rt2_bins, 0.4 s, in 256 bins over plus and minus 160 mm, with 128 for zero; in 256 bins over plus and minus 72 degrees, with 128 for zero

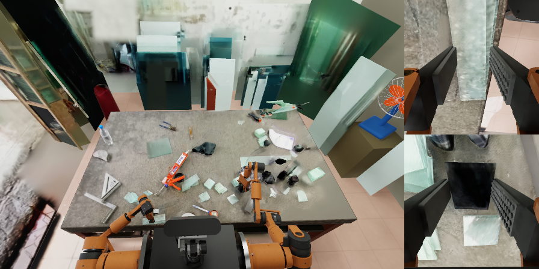R 527 -353 51, 0 0 -100, -88 -47 0, 44. L 343 298 46, 0 0 -100, -100 -10 0, 35. Camera -116 -14 1408, 67 -3 -74, -5 -100 0

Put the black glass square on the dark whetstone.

0 125 123 129 129 128 131 135 128 128 128 128 128 128 127
